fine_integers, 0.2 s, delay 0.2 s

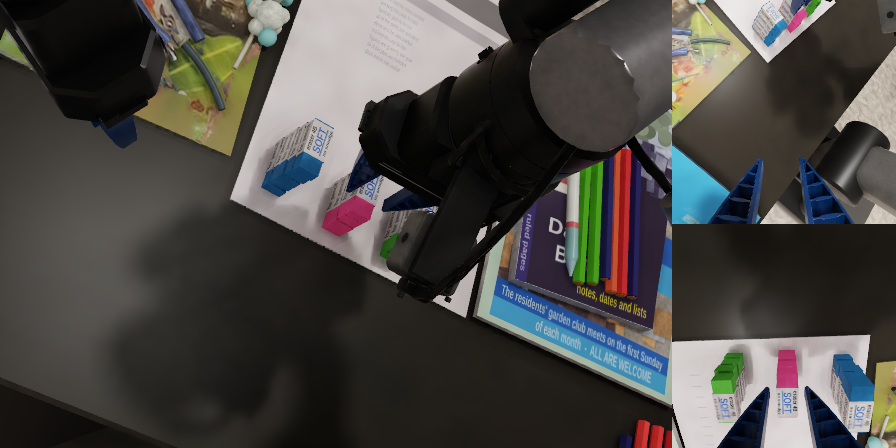R 409 -30 62, 1 -1 -100, 3 100 -1, 29. L 308 192 175, 6 -56 -83, -65 -65 39, 28. Camera 34 275 708, 43 -36 -83, 25 -83 49
40905,-2957,6196,472,31327,-92,2854,30841,19232,17469,24296,-8708,3477,2754

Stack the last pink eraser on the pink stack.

40984,-4999,14354,551,31299,-59,2880,30839,19225,17471,24296,-8702,3465,2797
